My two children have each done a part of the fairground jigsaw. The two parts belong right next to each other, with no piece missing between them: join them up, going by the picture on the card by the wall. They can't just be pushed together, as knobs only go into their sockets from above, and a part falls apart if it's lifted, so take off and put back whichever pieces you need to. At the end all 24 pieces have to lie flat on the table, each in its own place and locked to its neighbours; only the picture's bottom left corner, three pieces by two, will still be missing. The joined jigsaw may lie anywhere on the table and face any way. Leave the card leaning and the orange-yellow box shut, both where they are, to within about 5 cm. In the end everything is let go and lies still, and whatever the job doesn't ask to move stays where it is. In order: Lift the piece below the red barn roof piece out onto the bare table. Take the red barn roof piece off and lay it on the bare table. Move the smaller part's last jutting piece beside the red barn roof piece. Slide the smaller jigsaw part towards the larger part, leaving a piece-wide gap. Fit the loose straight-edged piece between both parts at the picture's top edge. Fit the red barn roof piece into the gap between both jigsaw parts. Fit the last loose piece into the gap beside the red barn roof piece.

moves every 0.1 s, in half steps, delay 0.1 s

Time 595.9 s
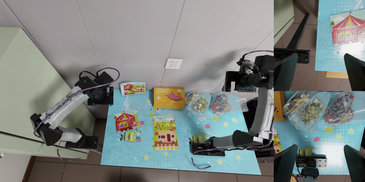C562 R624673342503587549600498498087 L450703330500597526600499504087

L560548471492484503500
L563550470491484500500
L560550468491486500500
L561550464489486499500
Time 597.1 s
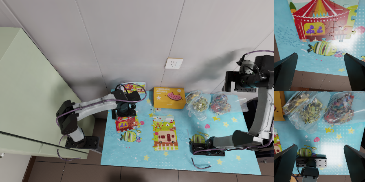C562 R624673342503587549600498498087 L479726318498599513599500516087

L568536461486490497500
L569530464488490494500
L566528465488492494500
L550532470488492496500
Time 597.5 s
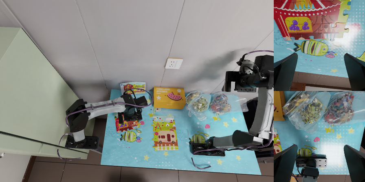C562 R624673342503587549600498498087 L488733313498600508598500519087

L537530477490494497500
L528526481492494498500
L524522481492496498500
L517520480493498501500
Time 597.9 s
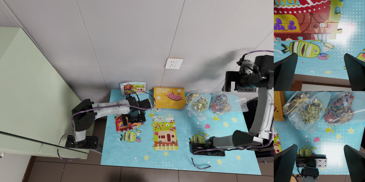C562 R624673342503587549600498498087 L494738312500600505598499522087

L513520480493498501500
L506520480492498503500
L502520483494500503500
L496522482493500505500
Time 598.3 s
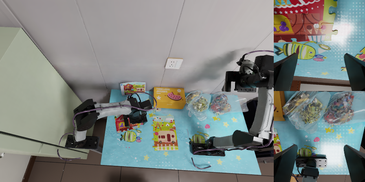C562 R624673342503587549600498498087 L496740311502600505597497523087

L492522480493500505500
L490522481492500507500
L490518481492500507500
L490514481492500507500
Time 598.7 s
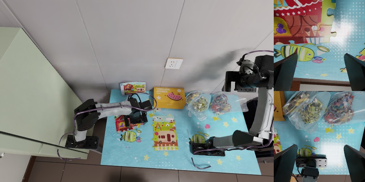C562 R624673342503587549600498498087 L497742312503600505597496523087

L490512481492500507500
L488512480494500508500
L488512480494500508500
L488512480494500508500
L488512480494500508500
L488512480494500508500
L487510482494500508500
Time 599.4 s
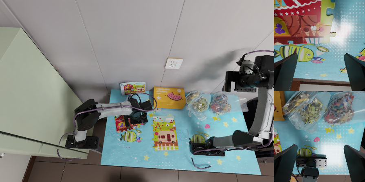C562 R624673342503587549600498498087 L497742311503600505597496523087

L489508487495500506500
L489502492495500504500
L489500494
L491500495
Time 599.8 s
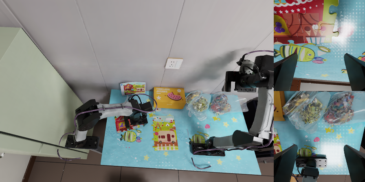C562 R624673342503587549600498498087 L497743310502600504597498523087

L491500495
L491500495
L491500495
L491500495
L491500495
L492500498
L492498498
L492498498
L492498498
L492498498
L495508493499500502460
L498514487500500500460
L500518487499500497460
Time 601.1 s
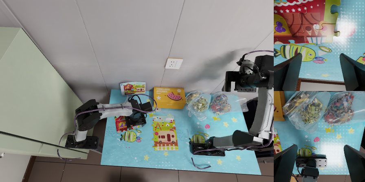C562 R624673342503587549600498498087 L496744309501600503597499523059

L509518491500500496473
L516516499502500492481
L517516502502500492494
L514518503502500492500
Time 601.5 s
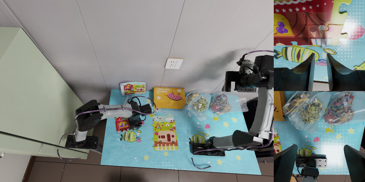C562 R624673342503587549600498498087 L495747307500600502597500522022

L514516503503500495500
L514512503503500495500
L514508503503500495500
L512504502
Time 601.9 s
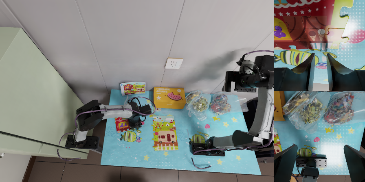C562 R624673342503587549600498498087 L495749307500600502597499522021

L511504501
L510504503
L510502503
L510502503
L510502503
L510502503
L510502503
L510502503
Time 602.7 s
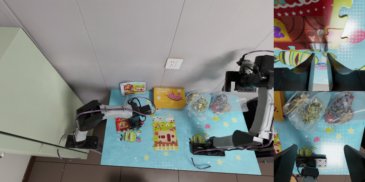C562 R624673342503587549600498498087 L495749307501600502597499522021

L508502502
L506502501
hold
hold
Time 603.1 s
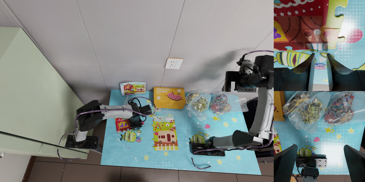C562 R624673342503587549600498498087 L496749307502600503597497522021

hold
hold
L496510500498500504500
L494518499496500507500
L494518499497500505500
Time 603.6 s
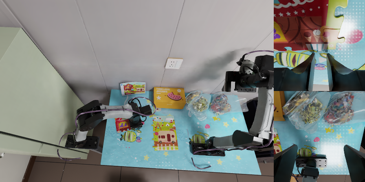C562 R624673342503587549600498498087 L496750307502600502597498522021

L494514499497500505500
L492520498498500508500
L492520498498500508500
L492520498498500508500
L492520498496500507500
L496510500498500504500
L499500502500500500500
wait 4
L500500500500500500479
L500500500500500500479
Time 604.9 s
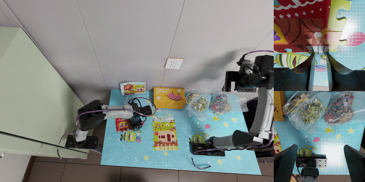C562 R624673342503587549600498498087 L496751307501600502597499523015

L498500499499500502491
L498500499499500502491
L498500499500500500491
hold
L502488501501500498491
L505476503501500494491
L507472504502500492491
L509466505503500490491
L509468505503500490491
L509468505503500490491
L509468505503500490491
L509468505503500490491
L509468505503500490491
L507472504502500492491
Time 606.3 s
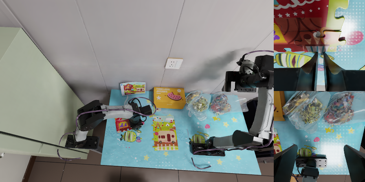C562 R624673342503587549600498498087 L497750307503600503597497523010

L504484502
L500496500
hold
hold
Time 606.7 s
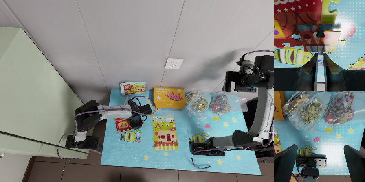C562 R624673342503587549600498498087 L498747308506600504597494522010

L497484501
L497466501
L498442499
L502418501
L508430472499504502491
L505456439499510506491
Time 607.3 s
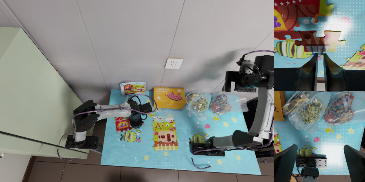C562 R624673342503587549600498498087 L499740308507600504597493522010

L498482436497510510491
L497494428497512510491
L504494432498510508491
L508494437499508506491
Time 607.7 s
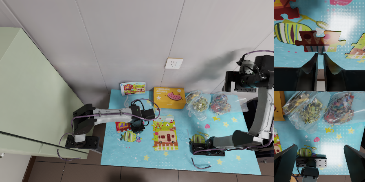C562 R624673342503587549600498498087 L499737297505600503599495515010

L511496427501510507491
L513502423500510509491
L507508438500508509491
L504538454501506512491
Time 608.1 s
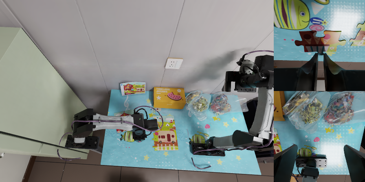C562 R624673342503587549600498498087 L502735285506600502600494507010

L499560472500502513491
L500572478501500512491
L502562483500500509491
L501558489502500505491
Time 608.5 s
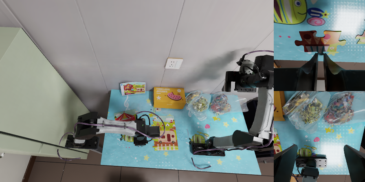C562 R624673342503587549600498498087 L502740279502600502600498504010

L503554495
L501556498
L501552498
L501548498
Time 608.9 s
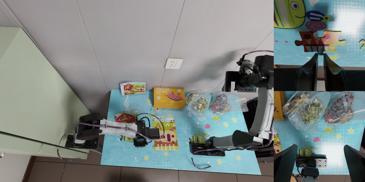C562 R624673342503587549600498498087 L502744279503600502600497504010

L498546499
L498542499502500505491
L496542498501500507491
L496540498501500507491
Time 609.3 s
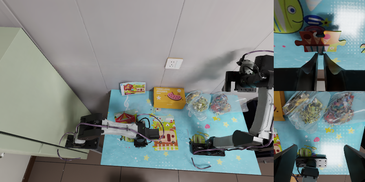C562 R624673342503587549600498498087 L503747279503600502600497504010

L496534498501500507491
L494528499501500507491
L494526499501500507491
L494526499501500507491
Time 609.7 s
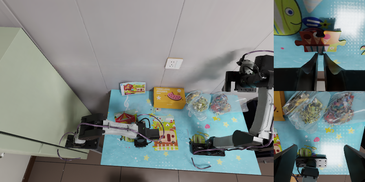C562 R624673342503587549600498498087 L503748279503600502600497504010

L494526499501500507491
L494526499501500507491
L494526499501500507491
L494522499
L496514498
L498504499
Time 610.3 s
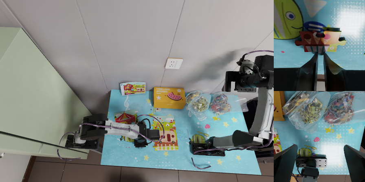C562 R624673342503587549600498498087 L502750279500600502600500505010

hold
hold
L500502500500500500514
L500500500500500500512
L500482500500500500509
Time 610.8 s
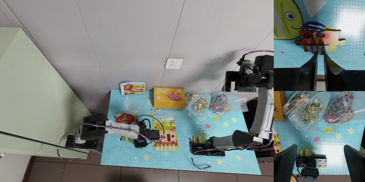C562 R624673342503587549600498498087 L502751278500600502600500505016

L499466497
L499442497
L499418497
L491414525501496498500
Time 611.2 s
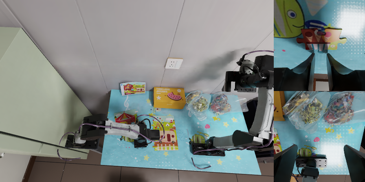C562 R624673342503587549600498498087 L502749278499600502600501505021

L478420551501492498500
L469434558501492498500
L465446576500490500500
L458454580500492500500
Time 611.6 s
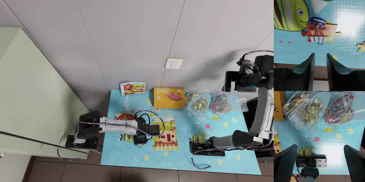C562 R624673342503587549600498498087 L502741284501600502600499509021

L455462573
L451464576501496503500
L451466576500496500500
L452468574502496501500
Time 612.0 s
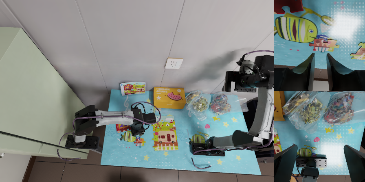C562 R624673342503587549600498498087 L498739296500600502599500516021

L450472578502496501500
L452476579500496500500
L455478564
L472496553500500500500
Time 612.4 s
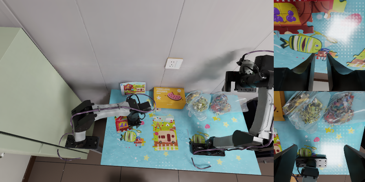C562 R624673342503587549600498498087 L492738309500600501597500522021

L488508541
L496518534
L500518527
L506524523
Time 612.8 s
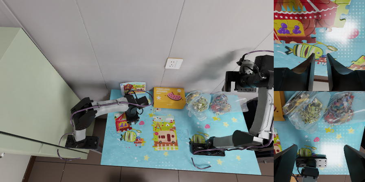C562 R624673342503587549600498498087 L491740314499600501597500523021

L510522519
L513520518
L513518518
L511510517
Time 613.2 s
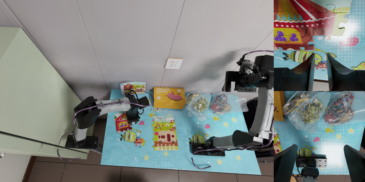C562 R624673342503587549600498498087 L491744315498600501597502523021

L513508518
L513508518
L513510518
L513506518
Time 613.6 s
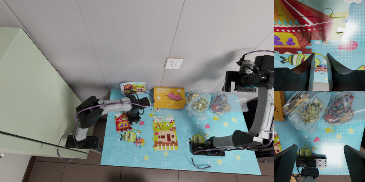C562 R624673342503587549600498498087 L492746316498600501597502523021

L511500517
L511496517
L510494516
L510492516
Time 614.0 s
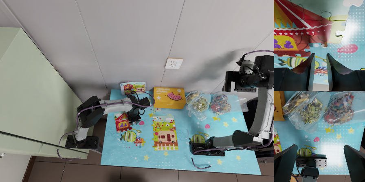C562 R624673342503587549600498498087 L493748316498600501597502523021

L510492516
L508492515
L508492515
L508492515
L508492515
L508492515
L509494514
L503496511
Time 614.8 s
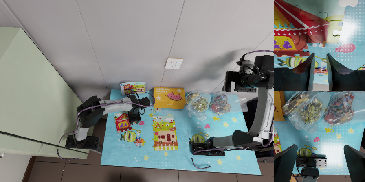C562 R624673342503587549600498498087 L494747317499600501598501522021

L501498507
L501498507
L501498507
L501498507
L501498507
L501498507
L502498505
hold
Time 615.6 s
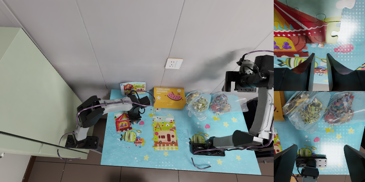C562 R624673342503587549600498498087 L494747317500600501598500521021

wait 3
L499506502501498498500
L500512504
L499518506502498496500
L495518504
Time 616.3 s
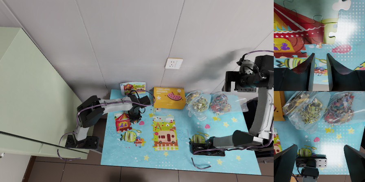C562 R624673342503587549600498498087 L495747318501600502598498522021

L491518500
L489518494
L488518494
L488516494
